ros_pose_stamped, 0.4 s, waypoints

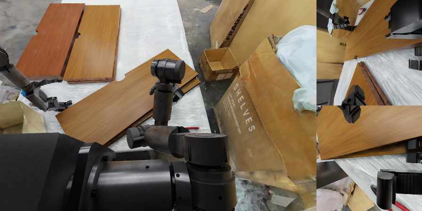R 396 -343 101, -24 72 -65, 24 69 68, 119, tips -61 -29 152, -97 -162 147, -73 -183 144, -6 -90 62. L 444 203 109, 63 -74 -23, -54 -21 -81, 125, tips -61 50 146, -92 187 128, -75 221 118, -11 105 32. Camera 27 -297 758, 44 -4 -90, -4 -100 2
right_pose: {position: {x: 0.3959, y: -0.3426, z: 0.1005}, orientation: {x: -0.064, y: -0.905, z: -0.389, w: 0.159}}
right_gripper: {position: 0.1186}
right_thumb: {thumb_x: -0.0606, thumb_y: -0.0286, thumb_z: 0.1519}
right_index: {index_x: -0.0973, index_y: -0.1616, index_z: 0.1472}
right_middle: {middle_x: -0.0734, middle_y: -0.1825, middle_z: 0.1436}
right_ring: {ring_x: -0.0059, ring_y: -0.0896, ring_z: 0.0621}
left_pose: {position: {x: 0.4438, y: 0.2031, z: 0.1089}, orientation: {x: -0.472, y: 0.626, z: -0.620, w: 0.039}}
left_gripper: {position: 0.1246}
left_thumb: {thumb_x: -0.0613, thumb_y: 0.0505, thumb_z: 0.1457}
left_index: {index_x: -0.0915, index_y: 0.1867, index_z: 0.1276}
left_middle: {middle_x: -0.0752, middle_y: 0.2211, middle_z: 0.1179}
left_ring: {ring_x: -0.0111, ring_y: 0.1048, ring_z: 0.0323}

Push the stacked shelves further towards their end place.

right_pose: {position: {x: 0.3855, y: -0.3505, z: 0.1046}, orientation: {x: -0.066, y: -0.905, z: -0.393, w: 0.152}}
right_gripper: {position: 0.1240}
right_thumb: {thumb_x: -0.0607, thumb_y: -0.0291, thumb_z: 0.1518}
right_index: {index_x: -0.0995, index_y: -0.1649, index_z: 0.1469}
right_middle: {middle_x: -0.0758, middle_y: -0.1861, middle_z: 0.1430}
right_ring: {ring_x: -0.0059, ring_y: -0.0895, ring_z: 0.0616}
left_pose: {position: {x: 0.4483, y: 0.2037, z: 0.1098}, orientation: {x: -0.471, y: 0.626, z: -0.621, w: 0.035}}
left_gripper: {position: 0.1242}
left_thumb: {thumb_x: -0.0612, thumb_y: 0.0506, thumb_z: 0.1456}
left_index: {index_x: -0.0910, index_y: 0.1858, index_z: 0.1279}
left_middle: {middle_x: -0.0757, middle_y: 0.2218, middle_z: 0.1174}
left_ring: {ring_x: -0.0111, ring_y: 0.1048, ring_z: 0.0324}
